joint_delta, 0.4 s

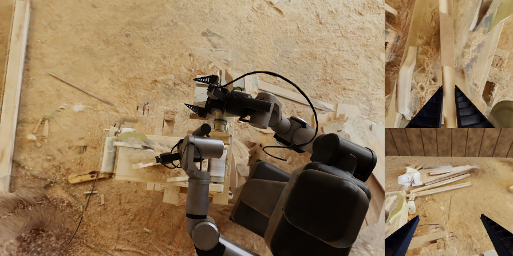R joints -25 -15 -8 -129 -16 72 -87, 539 -222 183, 95 14 -26, 15 -99 2, 103. L joints -98 24 -68 -68 72 97 -16, 465 18 71, 26 22 -94, 63 -77 0, 20. Camera 397 48 1172, 7 -15 -99, -89 -46 0

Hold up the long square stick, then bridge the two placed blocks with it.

L550708522257531516506480
